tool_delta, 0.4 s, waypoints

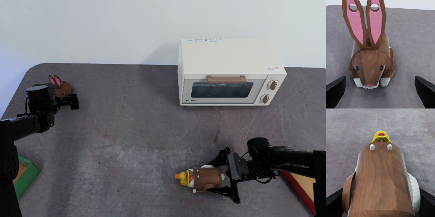R 151 712 273, -87 49 1, 1 0 100, 74. L -399 687 585, -8 53 85, 100 0 10, 85. Camera 739, 1 79 62, 100 -1 0

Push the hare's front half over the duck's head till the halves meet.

R500500500500500500460 L506489510503503497501
